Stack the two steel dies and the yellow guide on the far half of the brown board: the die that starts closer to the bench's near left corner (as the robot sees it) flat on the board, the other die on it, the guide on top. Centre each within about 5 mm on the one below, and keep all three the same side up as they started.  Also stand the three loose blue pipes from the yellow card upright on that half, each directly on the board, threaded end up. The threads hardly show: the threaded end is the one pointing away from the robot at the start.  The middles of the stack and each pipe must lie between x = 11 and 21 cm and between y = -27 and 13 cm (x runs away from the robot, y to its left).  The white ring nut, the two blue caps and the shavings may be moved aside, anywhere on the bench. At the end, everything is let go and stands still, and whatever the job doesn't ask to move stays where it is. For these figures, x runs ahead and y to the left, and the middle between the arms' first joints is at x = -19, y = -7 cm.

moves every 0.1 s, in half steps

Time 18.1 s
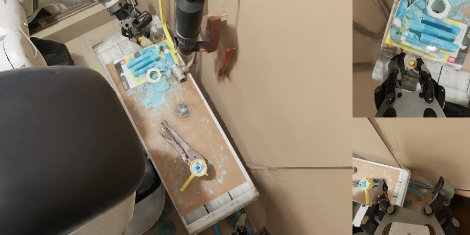C581 R560718209559557557567505426121e448707161 L468765366547572449428498431028e393671355

hold
hold
hold
hold
L499466495
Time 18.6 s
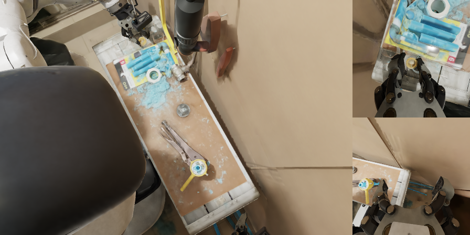C581 R560718209559557557567505426121e448707161 L467764366547572449428498431028e392669356

L501430491
L509432445500492500490
L513454401500488500490
L512478363496490502490e478416513
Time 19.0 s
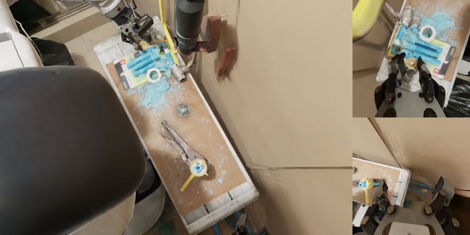C581 R560718209559557557567505426121e448707161 L471753354552572453434499425028e385657357

L517488366498488503490e495438513
L532490368498488503490
L548488373496486502490
L571482384497484498490
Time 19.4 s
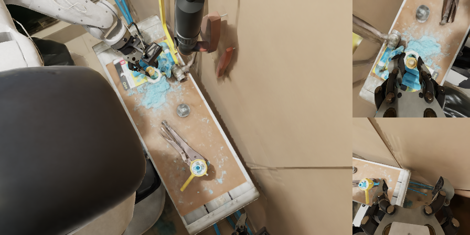C581 R560718209559557557567505426121e448707161 L479752329555574460442498418028e384655357

L583482391498486496490
L591480394498486496490e504620451
L595480396496484495490e519626441
L588484408496486495490
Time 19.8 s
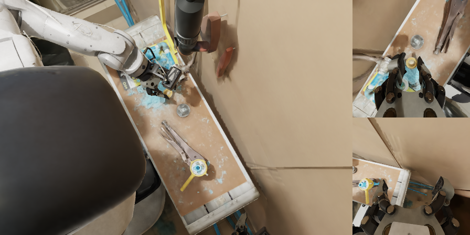C581 R560718209559557557567505426121e448707161 L496750309559573466452498412028e385676348

L575494417498490496490
L547518449498492496490
L523536474
L505532499
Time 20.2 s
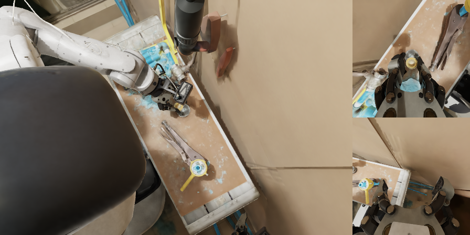C581 R560718209559557557567505426121e448707161 L503755300561572468456498410028e390688341

L503508499
L504496500
L504496500
L502498501
L502498501
hold
L512504496
L522508490
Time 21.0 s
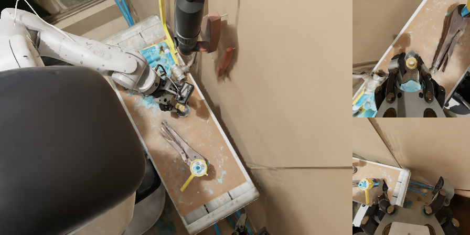C581 R560718209559557557567505426121e448707161 L505756299562572468456498410028e392689340

L521514489
L516516493
L507514497
L503510499
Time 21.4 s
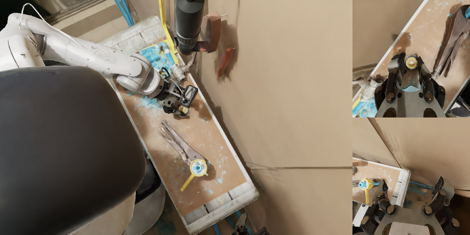C581 R560718209559557557567505426121e448707161 L508758298562572468456498410028e394692338

L501506498
hold
hold
hold
hold
